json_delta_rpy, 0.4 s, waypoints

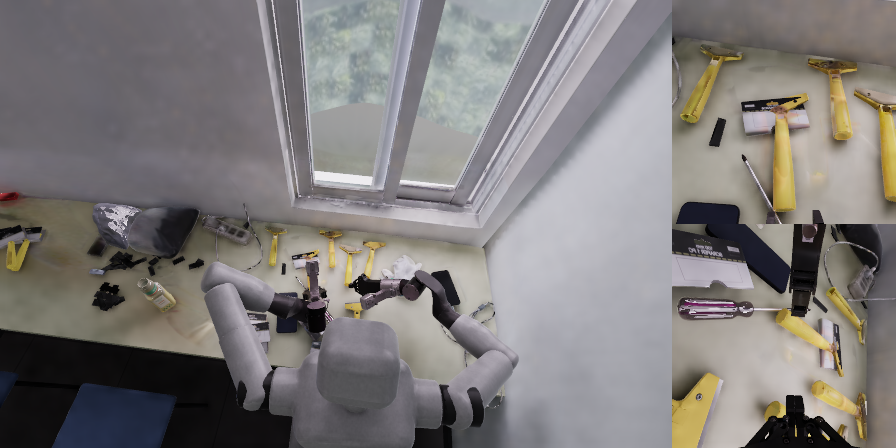R 419 15 94, 19 83 -52, 69 27 67, 0. L 394 156 83, 65 14 -75, 21 -98 0, 36. Camera -99 48 1328, 54 3 -84, 8 -100 1

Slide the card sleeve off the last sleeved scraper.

{"right": {"position": {"x": 10.2, "y": -2.2, "z": 0.0}, "rotation": {"roll": -0.1, "pitch": 1.5, "yaw": 0.0}}, "left": {"position": {"x": -2.8, "y": 2.8, "z": -0.4}, "rotation": {"roll": 0.1, "pitch": 0.0, "yaw": 0.2}, "grip": 0.50}}
